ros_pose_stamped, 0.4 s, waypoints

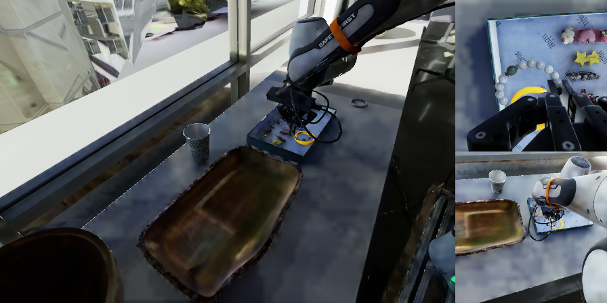R 526 -68 68, -2 -1 -100, 100 9 -2, 11. Camera 203 568 574, 54 -53 -66, -72 -69 -4
pose: {position: {x: 0.5259, y: -0.0683, z: 0.0680}, orientation: {x: -0.676, y: -0.737, z: 0.009, w: 0.005}}
gripper: {position: 0.0105}

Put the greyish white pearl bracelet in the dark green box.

pose: {position: {x: 0.5217, y: -0.0479, z: 0.0687}, orientation: {x: -0.676, y: -0.737, z: 0.002, w: -0.001}}
gripper: {position: 0.0004}
